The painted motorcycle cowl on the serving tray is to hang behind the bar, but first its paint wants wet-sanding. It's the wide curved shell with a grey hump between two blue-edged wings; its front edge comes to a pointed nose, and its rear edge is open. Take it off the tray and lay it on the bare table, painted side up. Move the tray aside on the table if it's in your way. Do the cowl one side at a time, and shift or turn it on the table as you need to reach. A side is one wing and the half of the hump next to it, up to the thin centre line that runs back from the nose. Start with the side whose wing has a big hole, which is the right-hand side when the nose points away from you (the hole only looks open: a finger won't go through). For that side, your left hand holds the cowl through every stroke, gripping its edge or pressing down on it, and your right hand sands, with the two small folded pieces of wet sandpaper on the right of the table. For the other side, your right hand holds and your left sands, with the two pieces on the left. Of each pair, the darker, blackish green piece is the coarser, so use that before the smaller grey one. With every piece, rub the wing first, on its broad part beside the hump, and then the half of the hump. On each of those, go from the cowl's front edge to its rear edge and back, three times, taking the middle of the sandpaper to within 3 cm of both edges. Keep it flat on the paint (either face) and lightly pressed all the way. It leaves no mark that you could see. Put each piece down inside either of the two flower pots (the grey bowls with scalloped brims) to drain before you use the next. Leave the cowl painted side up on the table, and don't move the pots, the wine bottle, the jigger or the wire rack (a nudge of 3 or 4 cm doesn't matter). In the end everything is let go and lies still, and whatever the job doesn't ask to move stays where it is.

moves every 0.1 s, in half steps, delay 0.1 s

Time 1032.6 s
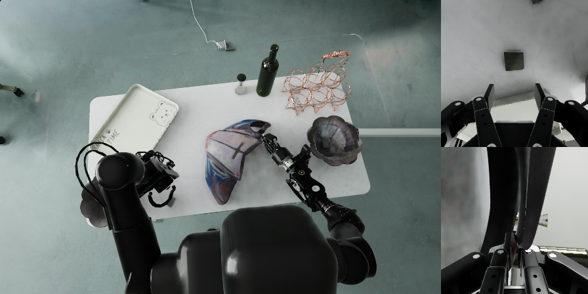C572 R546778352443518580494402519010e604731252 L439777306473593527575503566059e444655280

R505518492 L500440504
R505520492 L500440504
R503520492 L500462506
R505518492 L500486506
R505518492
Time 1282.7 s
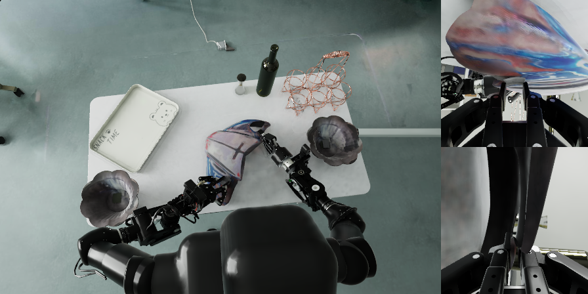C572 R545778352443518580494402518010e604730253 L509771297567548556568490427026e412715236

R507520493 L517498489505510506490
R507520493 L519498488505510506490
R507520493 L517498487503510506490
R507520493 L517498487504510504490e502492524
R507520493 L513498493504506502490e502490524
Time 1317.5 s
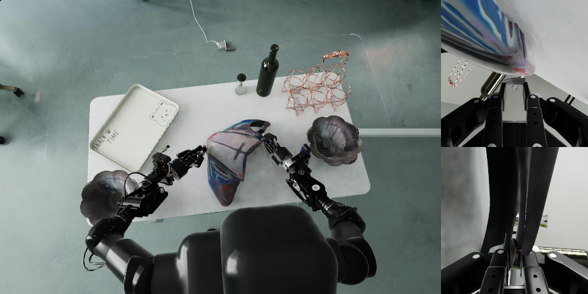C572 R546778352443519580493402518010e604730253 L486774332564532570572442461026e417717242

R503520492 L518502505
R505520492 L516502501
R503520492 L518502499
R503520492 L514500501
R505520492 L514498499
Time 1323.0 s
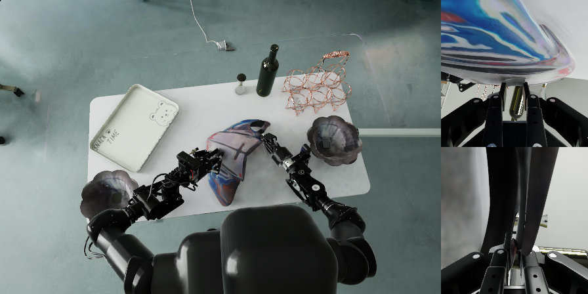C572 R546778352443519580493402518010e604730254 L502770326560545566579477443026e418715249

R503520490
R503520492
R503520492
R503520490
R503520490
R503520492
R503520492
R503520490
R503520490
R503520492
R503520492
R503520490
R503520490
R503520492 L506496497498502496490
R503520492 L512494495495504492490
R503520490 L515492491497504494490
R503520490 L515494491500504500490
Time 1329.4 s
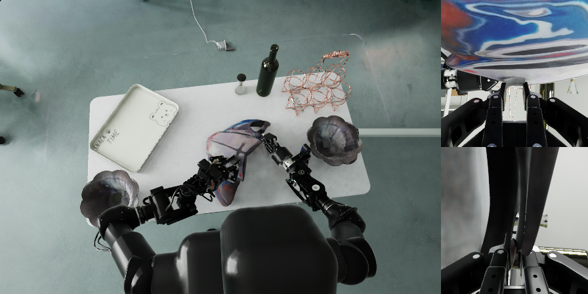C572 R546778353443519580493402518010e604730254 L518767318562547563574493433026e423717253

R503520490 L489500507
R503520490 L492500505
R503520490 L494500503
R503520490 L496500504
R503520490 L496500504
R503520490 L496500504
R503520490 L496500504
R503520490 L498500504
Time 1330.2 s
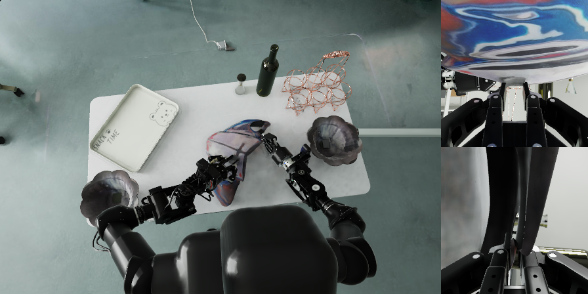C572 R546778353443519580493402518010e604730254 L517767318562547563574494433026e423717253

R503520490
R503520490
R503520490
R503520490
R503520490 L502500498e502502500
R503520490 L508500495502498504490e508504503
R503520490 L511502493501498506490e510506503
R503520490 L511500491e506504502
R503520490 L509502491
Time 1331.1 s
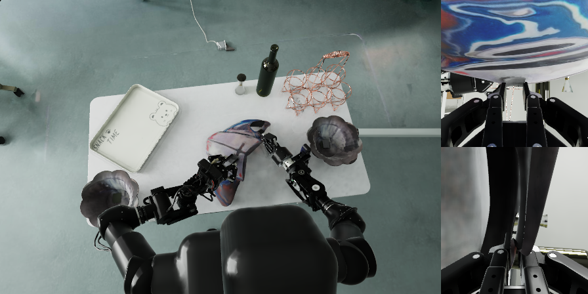C572 R546778353443519580493402518010e604730254 L517767319559548566576497435026e423717253

R503520490 L509502491
R503520490 L509502491
R503520490 L507502491
R503520490 L507502491
R503520490 L507502491
R503520490 L507502493
R503520490 L505502492
R503520490 L505502492
R503520490 L505502492
R503520490 L505502492
R503520490 L504502494
R503520490 L502502496
R503520490 L502502496
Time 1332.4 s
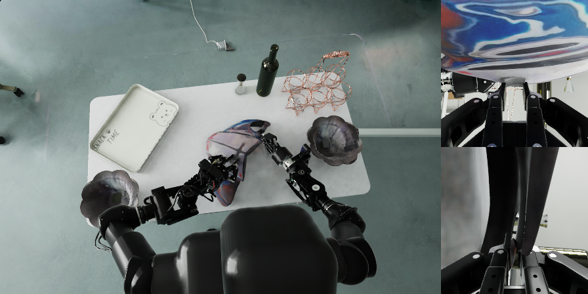C572 R546778353443519580493402518010e604730254 L518767319559548565575496434026e424718253

R503520490 L502502496
R503520490
R503520490
R503520490
R503520490
R503520490
R503520490
R503520490
R503520490 L504500494498502496490
R503520490 L509500493497504490490
R503520490 L509498493499504494490
R503520492 L508498497500502502490
R503520490 L513498493501504506490
R503520490 L517498489501504506490
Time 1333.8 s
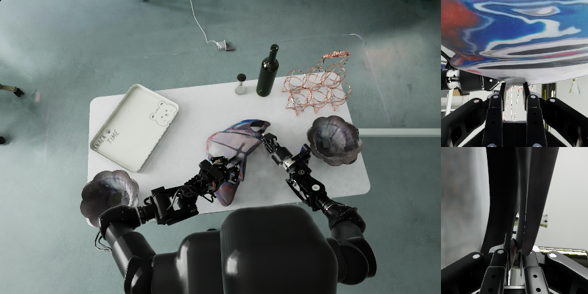C572 R546778353443519580493402518010e604730254 L520767317562547563573494432026e424718253

R503520492 L517498489501504506490
R503520490 L519498490503506506490
R503520490 L515498493504504504490
R503520492 L512500495507500515490
R503520490 L512502495512498525490
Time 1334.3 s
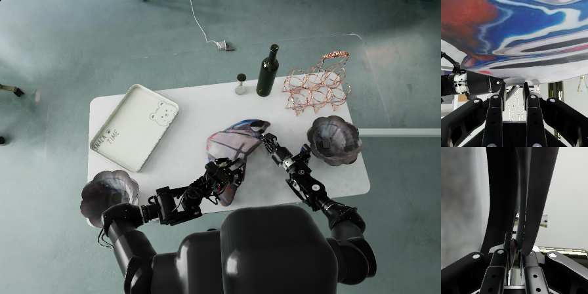C572 R546778353443519580493402518010e604730254 L523766315561549562571501430026e426718255

R503520490 L512502495512500521490e528524496
R503520492 L510504495505502508490e517524485
R503520490 L504506496
R503520490 L498504500
R503520492 L498504502
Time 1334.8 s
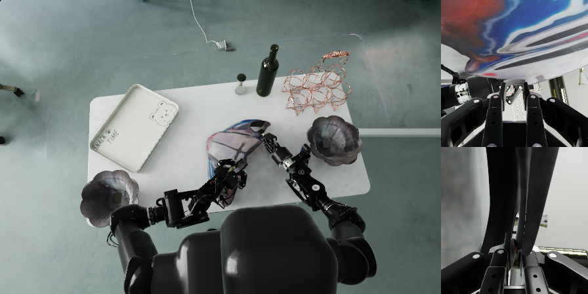C572 R546778353443519580493402518010e604730254 L525767314555551566570513430026e430722254

R503520490 L498504502
R503520490 L496504502
R503520492 L496504502
R503520490 L496504502
R503520490 L496504502
R503520490 L496504502
R503520490 L496504502
R503520490 L496504502
R503520490 L496504502
R503520490 L496504502
R503520490 L496504502
R503520490 L490502505498496500490
R503520490 L483502509498494498490
R503520490 L479502512499492494490
R503520490 L473502516497492490490e484504477
R503520490 L470504520497494492490e482502476
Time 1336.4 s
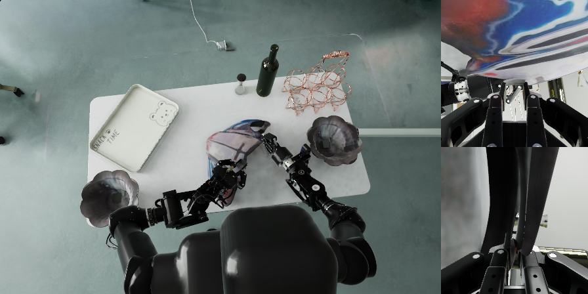C572 R546778353443519580493402518010e604730254 L524767314557550565572509431026e429722253

R503520490 L468504519499494494490
R503520492 L468504519498492496490
R503520490 L468504521498492498490
R503520490 L468506521498492498490
R503520490 L466506521498492500490
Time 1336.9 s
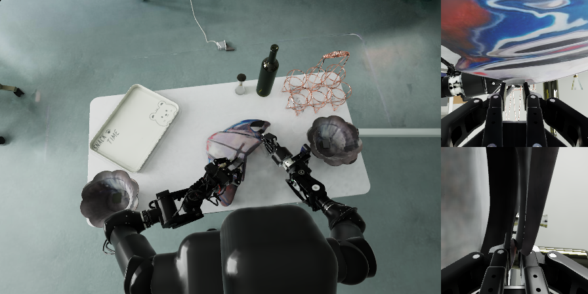C572 R546778353443519580493402518010e604730254 L521767316559549565574501432026e427722250

R503520490 L466506521496492500490
R503520490 L468506521496492498490
R503520490 L468506521498492498490
R503520490 L466508521498492498490
R503520490 L466508521496492498490
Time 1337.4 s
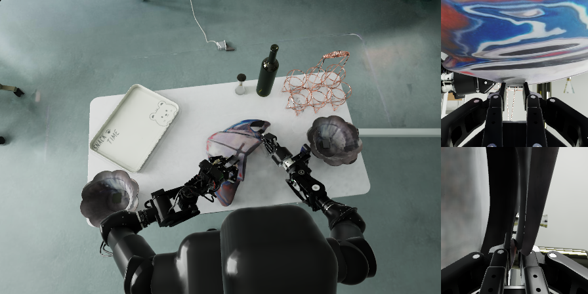C572 R546778353443519580493402518010e604730254 L517767318559549565576496435026e424721249

R503520490 L466508521496492498490
R503520490 L466508521498492498490
R503520490 L464508521498492498490
R503520490 L464508521498492498490
R503520490 L466510521498492498490
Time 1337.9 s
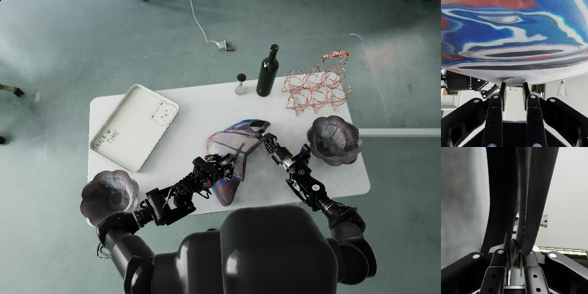C572 R546778353443519580493402518010e604730254 L513768321559548565577490437026e422720247

R503520490 L466510519498492498490
R503520490 L466510521498492498490
R503520490 L464512521498492498490
R503520490 L464512521498490498490
R503520492 L464512519498490500490
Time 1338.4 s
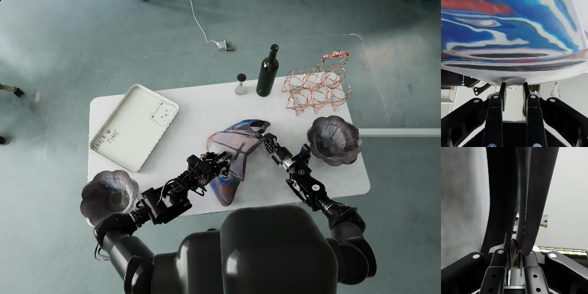C572 R546778353443519580493402518010e604730254 L510768323560546565578484439026e421720246

R503520490 L464512517498492500490
R503520490 L464512519500492500490
R503520490 L464512519500490502490
R503520490 L464512517500490500490
R503520490 L464512517500492500490
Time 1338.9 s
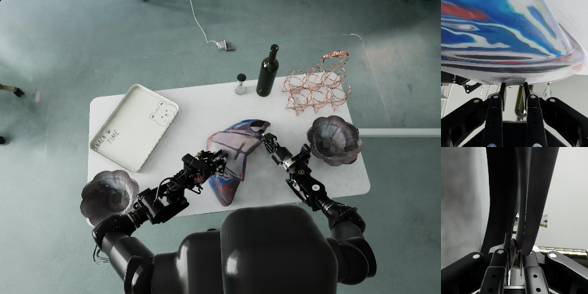C572 R546778353443519580493402518010e604730254 L506769325559545567580481443026e420719245

R503520490 L464514517500492498490
R503520490 L464514519500492498490
R503520490 L464514517498490498490
R503520490 L462514517498490498490
R503520490 L467514515498492496490
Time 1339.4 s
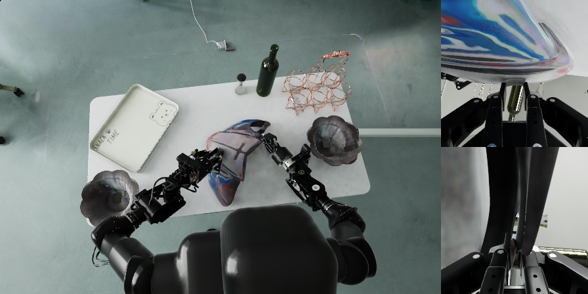C572 R546778353443519580493402518010e604730254 L502770327559542569581476446026e420720244

R503520490 L466516517498490496490
R503520490 L464518517497490494490
R503520490 L500500500500500500490
R503520490 L500500500500500500490
R503520490 L502498498
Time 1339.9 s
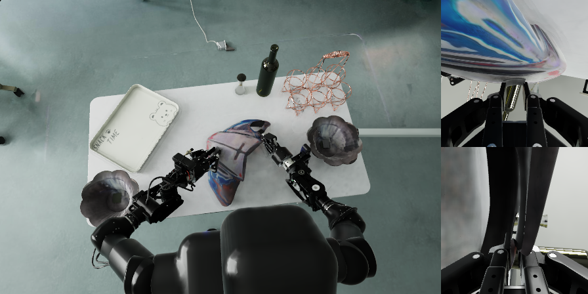C572 R546778353443519580493402518010e604730254 L500771328559540570580472448026e420720243

R503520490
R503520490
R503520490
R503520490 L498502500500500502490e498498502
R503520490 L500500498497504508490e496494506
R503520490 L500500496497506510490e495492508
R503520490 L500500498500504506490e498494506
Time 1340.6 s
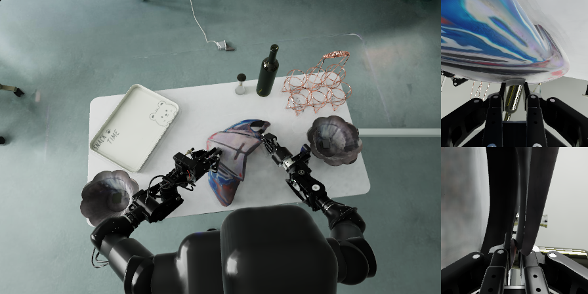C572 R546778353443519580493402518010e604730254 L500771328560542568580472446026e419719243

R503520490
R503520490
R503520490
R503520490
R503520490
R503520490
R503520490
R503520490
R503520492
R503520490
R503520490
R503520492
R503520490
R503520490 L496502502504496504490
R503520490 L490502505505494508490
R503520490 L485504507502494502490
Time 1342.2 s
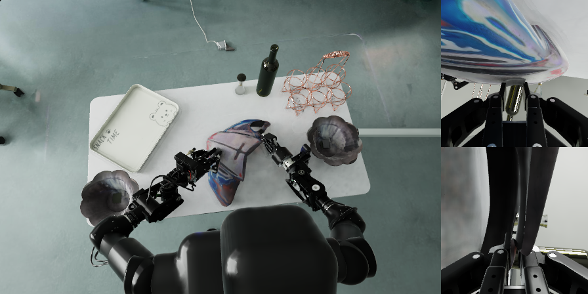C572 R546778353443519580493402518010e604730254 L500771328559543569581477446027e419719244

R503520490 L483508509500494494490
R503520490 L479510512499494492490
R503520490 L479512512497492492490
R503520490 L475512514497492490490
R503520490 L477514512495492488490
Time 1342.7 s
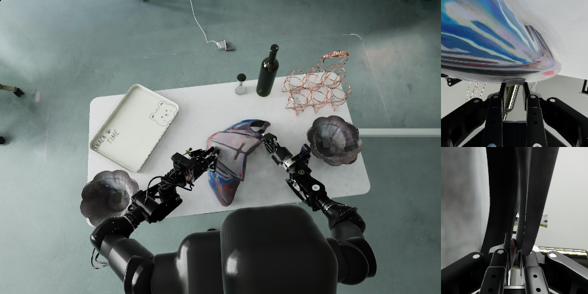C572 R546778353443519580493402518010e604730254 L498772329559540570581472448027e419720242

R503520490 L473514512493492487490
R503520490 L475514510493494487490
R503520490 L475516512493494487490
R503520490 L477516512491492485490
R503520490 L477516510491492487490
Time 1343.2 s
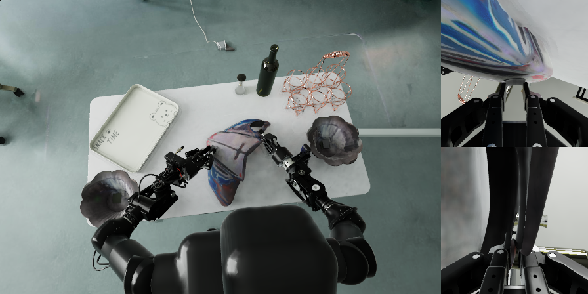C572 R546778353443519580493402518010e604730254 L494773332561535571578458453027e420721241

R503520492 L479516506493494489490
R503520492 L484514505495496492490
R503520490 L483514507493498487490
R503520490 L481514506490498481490
R503520490 L483514507491498483490
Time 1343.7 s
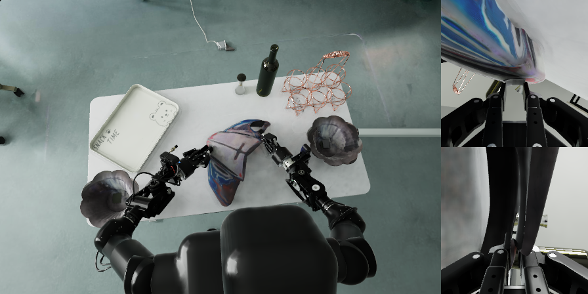C572 R546778353443519580493402518010e604730254 L491775333564532570572446458027e421722241

R503520490 L492508505497498494490
R503520490 L496506504
R503520490 L498506502
R503520490 L498504502
R503520490 L498504502
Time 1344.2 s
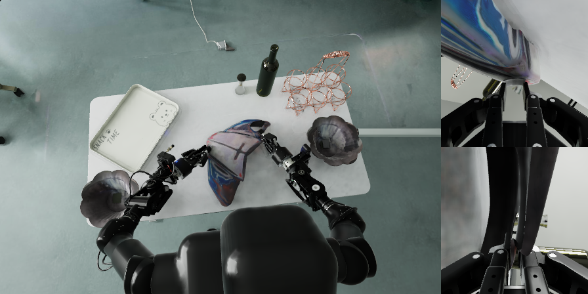C572 R546778353443519580493402518010e604730254 L490776333566530569570441459026e422723242

R503520490 L498504502
R503520490 L498504502
R503520490 L498504502
R503520490 L498504502
R503520492 L498504502
R503520490 L498504502
R503520490 L498504502
R503520492 L498504502
R503520490 L498504502
R503520490 L498504502
R503520490 L502500500498502498490
R503520490 L504494498498506496490
R503520490 L510490497504508502490
R503520490 L517488493507506511490
R503520490 L521486492509506515490
R503520490 L525482490509506513490
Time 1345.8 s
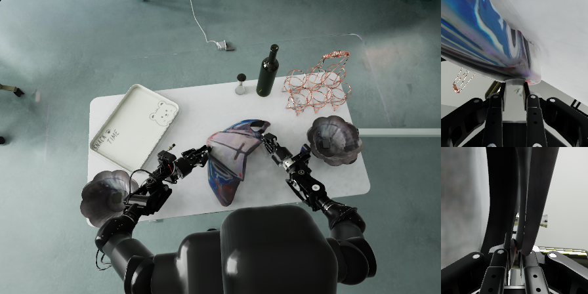C572 R546778353443519580493402518010e604730254 L491776333566532568571445456027e421722242

R503520490 L525482490509506513490
R503520490 L527482488509508513490
R503520490 L525484488507508513490
R503520490 L525486488507506513490
R503520490 L525486488505506512490
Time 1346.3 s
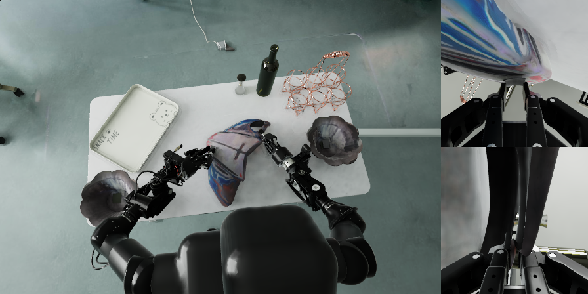C572 R546778353443519580493402518010e604730253 L494773331564537567576459450027e419720243

R503520490 L525488490503506510490
R503520490 L523488490503506508490
R503520490 L523488490503506506490
R503520490 L523488490504506504490
R503520490 L523490490504506504490
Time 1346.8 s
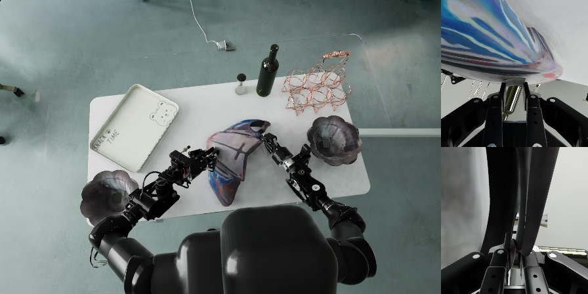C572 R546778353443519580493402518010e604730253 L498772329563541566578468446027e419719244

R503520490 L523492490502506504490
R503520490 L523490488502506504490
R503520490 L525490488502506504490
R503520490 L523492488
R503520490 L523492490500504500490
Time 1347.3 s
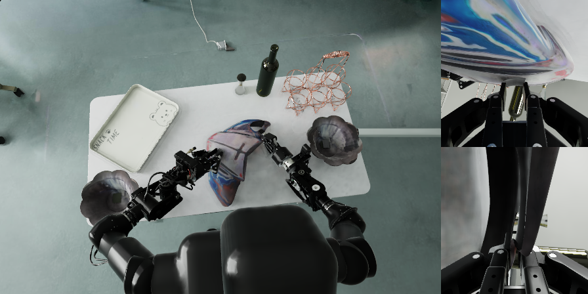C572 R546778353443519580493402518010e604730253 L502770327563544564578473443027e419718245

R503520490 L525492488500506500490
R503520490 L525492488502506502490
R503520490 L525492488502506504490
R503520490 L525492486502506504490
R503520490 L527492486504506502490
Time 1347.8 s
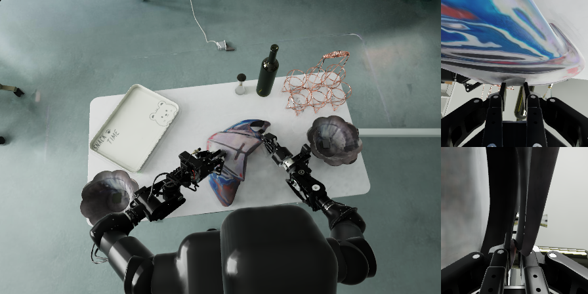C572 R546778353443519580493402518010e604730253 L505769325563546563577477441027e419718246

R503520490 L527492486502506502490
R503520490 L525492488502506502490
R501520490 L525492486502506502490
R501520490 L523494488504504502490
R503520490 L525494486504504502490
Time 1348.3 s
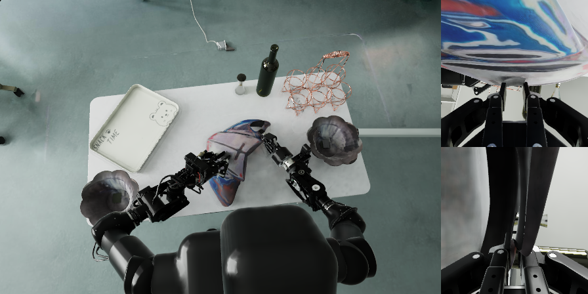C572 R546778353443519580493402518010e604730253 L509768323563547562576482437027e420718247

R503520490 L525494486504506502490
R503520490 L525494486504506502490
R501520490 L500500500500500500490
R501520490 L500500500500500500490
R503520490 L483502511
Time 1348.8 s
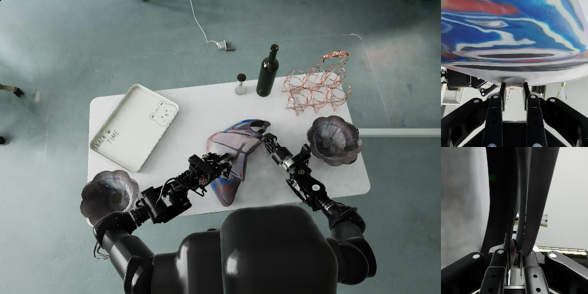C572 R546778353443519580493402518010e604730253 L512768321563547562575484436027e421719247

R503520490 L489502509
R503520490 L489502507
R501520490 L491500507
R501520490 L491500507
R503520490 L498500506e502502500
R503520490 L504500504500492502490e508508499
R501520490 L506500500500492502490e510512497
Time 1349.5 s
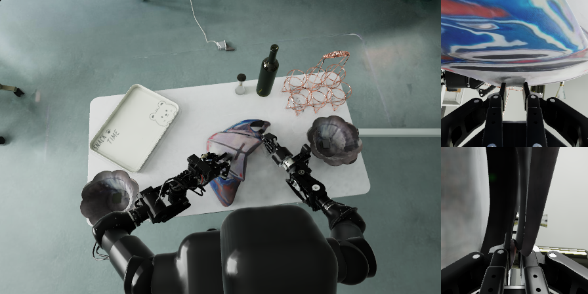C572 R546778353443519580493402518010e604730253 L511768322562547563576486436027e420718247

R501520490 L508500497e506508497
R503520490 L506500497
R503520490 L506500497
R503520490 L506500497
R501520490 L506500497
R501520490 L506500497
R503520490 L506500497
R503520490 L506500497
R503520490 L506500497
R501520490 L506500497
R501520490 L506500497
R503520490 L506500497
R503520490 L506500497
R503520490 L506500497
R501520490 L511498493497502494490
R501520490 L515496491495504490490
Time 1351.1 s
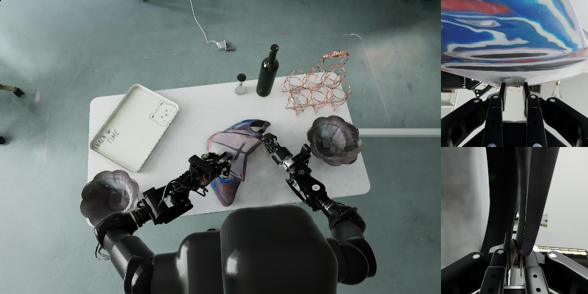C572 R546778353443519580493402518010e604730253 L511768322560547565578486438026e422720247

R503520490 L519496488499506494490
R503520490 L519496488502504500490
R503520490 L523496486504504504490
R501520490 L527494484504506504490
R501520490 L527494484504506502490
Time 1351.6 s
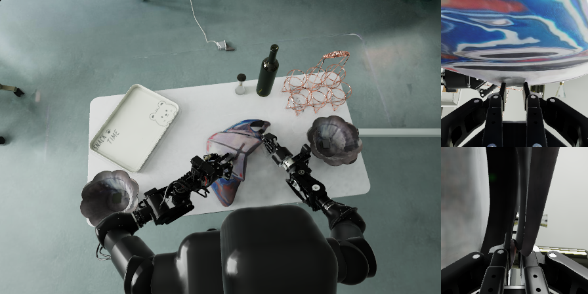C572 R546778353443519580493402518010e604730253 L513768321561547564576487437027e422720247

R503520490 L527496484504506502490
R503520490 L527496484504506502490
R501520490 L527496484504506502490
R501520490 L525498484502506500490
R503520490 L526498482500506500490
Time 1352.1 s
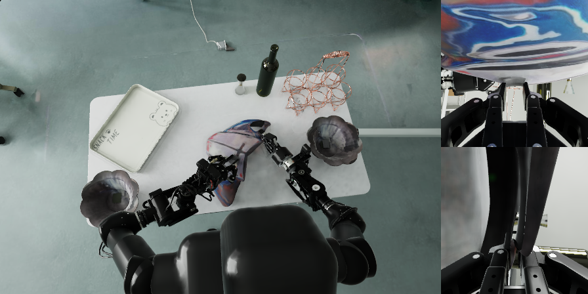C572 R546778353443519580493402518010e604730253 L518767319561546564575493434027e424721248

R503520490 L526498482500506502490
R501520490 L526498482500506504490
R501520490 L525498484501506506490
R503520490 L525498484501508506490
R503520490 L521498484500506504490
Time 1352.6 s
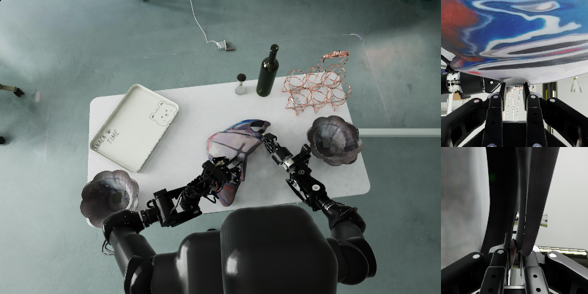C572 R546778353443519580493402518010e604730253 L521767317561548563573498432027e426722250

R501520490 L517500487503504508490
R501520490 L517500487507502513490
R503520490 L519502488507502515490
R503520490 L519502486507502517490
R501520490 L517504487503502510490
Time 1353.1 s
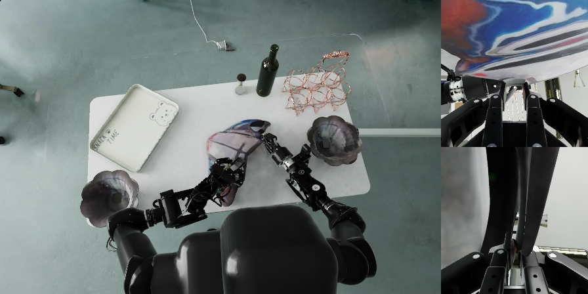C572 R546778353443519580493402518010e604730253 L523766316555551566572511432027e429723252

R501520490 L515506489
R503520490 L509506493
R503520490 L504506494
R501520490 L504504494
R501520490 L504504494
R503520490 L504504494
R503520490 L504504494
R501520490 L504504494
R501520490 L504504494
R503520490 L504504494
R503520490 L504504494
R501520490 L504504494
R501520490 L504504494
R503520490 L504504494
R503520490 L496504498498500498490
R501520490 L488502501
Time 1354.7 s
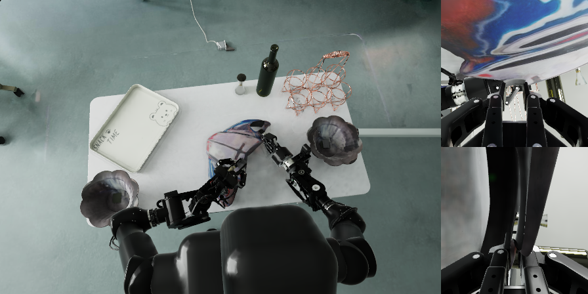C572 R546778353443519580493402518010e604730253 L524767315554552567572514432027e431724252

R501520490 L482504504497498492490
R503520490 L477504510495496488490
R503520490 L475504514497494490490
R501520490 L473504516499494494490
R501520490 L473504516496494496490
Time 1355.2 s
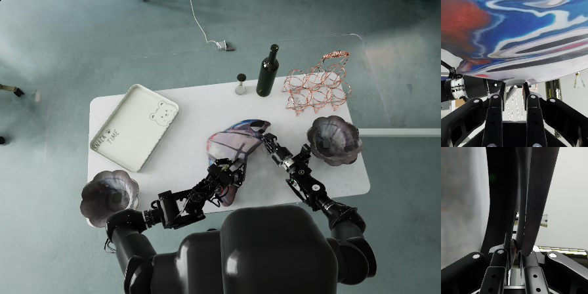C572 R546778353443519580493402518010e604730253 L522767315558549565573505431027e428722250

R503520490 L472504518496494498490
R503520490 L472504518498494498490
R501520490 L472504518498494498490
R501520490 L473506516496494498490
R503520490 L473506516496494498490
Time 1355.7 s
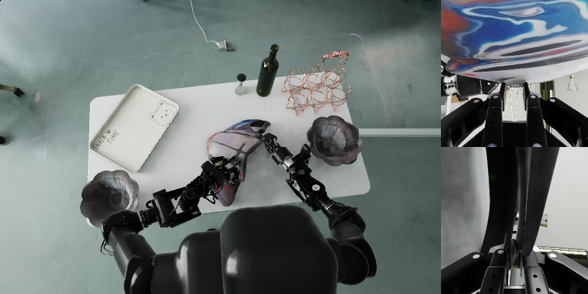C572 R546778353443519580493402518010e604730253 L518767318559548565574500433027e425721249

R503520490 L473506516496494498490
R501520490 L473506516496492496490
R501520490 L472506518496492496490
R503520490 L473506516494494496490
R503520490 L473508516496494498490
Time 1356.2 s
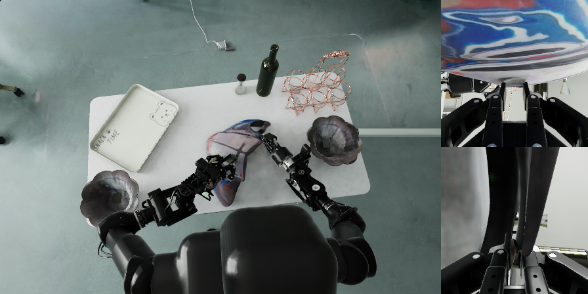C572 R546778353443519580493402518010e604730253 L515768320559548565576493436027e423720248

R501520490 L473508516498494498490
R501520490 L473508516496494496490
R503520490 L470508518496492498490
R503520490 L471508516498492498490
R501520490 L473508514498494496490
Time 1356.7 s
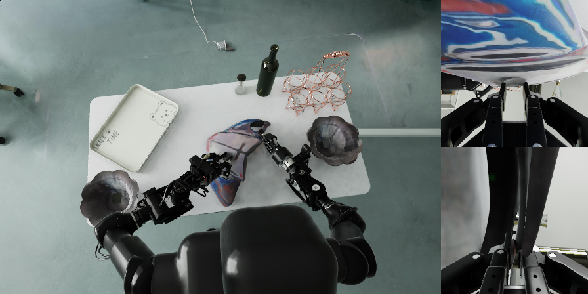C572 R546778353443519580493402518010e604730253 L511768322559548565578488438027e421719247

R501520490 L473510514498494496490
R503520490 L473510516498494496490
R503520490 L473510514498494498490
R501520490 L471510516498492500490
R501520490 L473510514498492498490
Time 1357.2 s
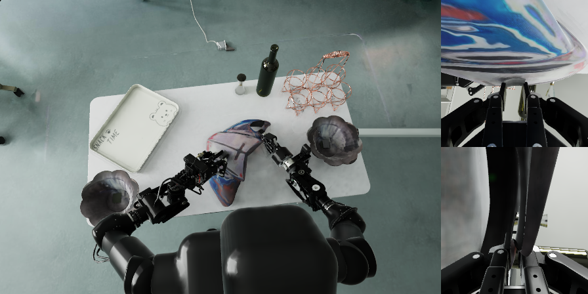C572 R546778353443519580493402518010e604730253 L507769324560546566579483441027e420719246

R503520490 L473508514500492498490
R503520490 L473510514500494498490
R501520490 L475510514498494498490
R501520490 L473510514498492498490
R503520490 L473510512500492496490
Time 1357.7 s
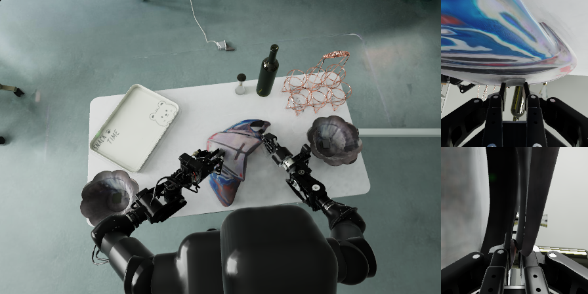C572 R546778353443519580493402518010e604730253 L503770327559544568580480444027e420719244

R503520490 L473510512498494496490
R501520490 L473512512498494496490
R501520490 L473512514499492494490
R503520490 L475512512499492492490
R503520490 L475512510497492492490
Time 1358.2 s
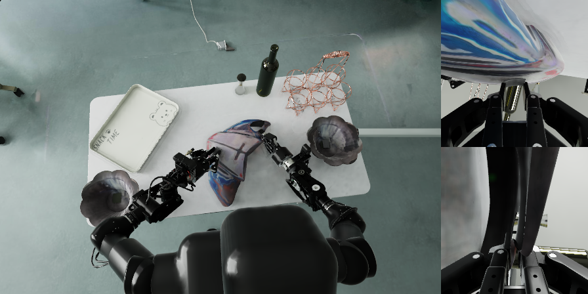C572 R546778353443519580493402518010e604730253 L499772329559541570581474447027e419720243

R501520490 L475512512495492490490
R501520490 L475514512493494487490
R503520490 L477514512493494487490
R503520490 L477514510493492487490
R501520490 L477514510493492485490
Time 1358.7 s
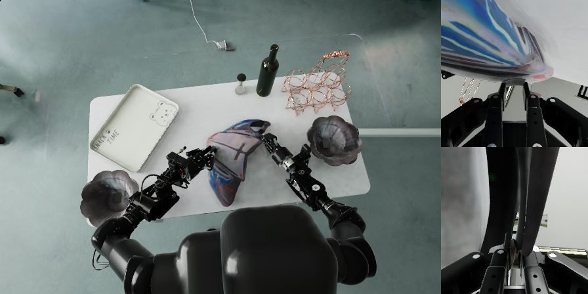C572 R546778353443519580493402518010e604730253 L495773331560538570579464451027e420720242

R501520490 L500500500500500500490
R503520490 L500500500500500500490
R503520490 L515490493499502492490
R501520490 L506494499
R501520490 L508494499
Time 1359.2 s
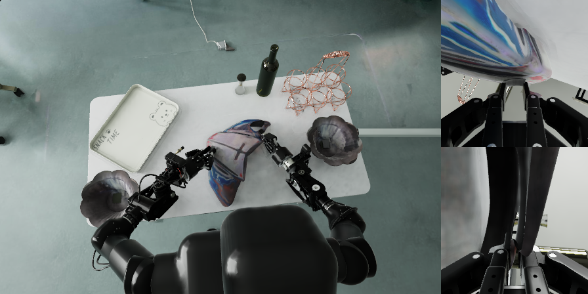C572 R546778353443519580493402518010e604730253 L495774331561536570578459453027e420721241

R503520490 L506494499
R503520490 L506494499
R501520490 L506496499e500500500
R501520490 L502500500500502500490e500500502
R503520490 Le500498502
R503520490 Le500500502
R501520490
